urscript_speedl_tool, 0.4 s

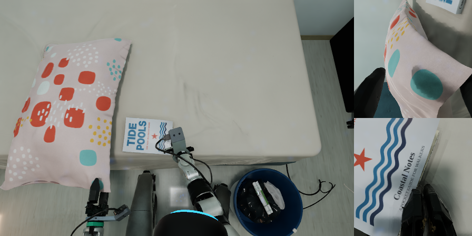R -16 905 184, -28 69 67, 95 9 30, 0. L -263 790 6, -3 22 98, 3 98 -22, 78. Camera 915, 0 96 30, 100 0 0

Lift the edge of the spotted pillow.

speedl(in_tool([0.001, 0.062, -0.077, 0.00, -0.02, 0.01]), a=5) # right
rq_move(255) # right
speedl(in_tool([0.001, 0.000, -0.001, 0.00, 0.00, -0.01]), a=5) # left
rq_move(0) # left
